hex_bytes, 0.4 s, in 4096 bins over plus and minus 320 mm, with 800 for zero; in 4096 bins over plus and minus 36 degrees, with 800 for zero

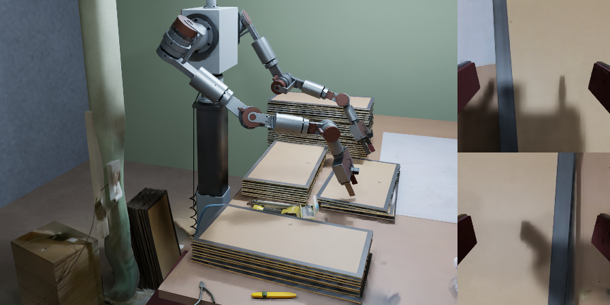R 526 810 1791, 44 90 1, -33 18 -93, 83. L 736 816 2264, 44 80 -41, -51 -16 -85, 83. Base. Camera 925, 0 34 94, 100 0 0

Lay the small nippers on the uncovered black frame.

83A7E2775800800800016858817786800800800004800800800
